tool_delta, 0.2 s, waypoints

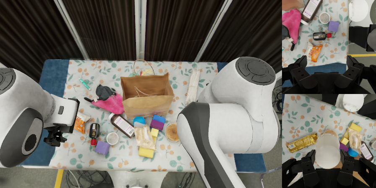R 179 601 155, -6 100 -2, -96 -6 -27, 52. L -264 597 130, -2 100 -2, -8 -2 -100, 85. Camera 898, -1 92 38, 100 2 0

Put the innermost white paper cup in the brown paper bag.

R454533464497500507499
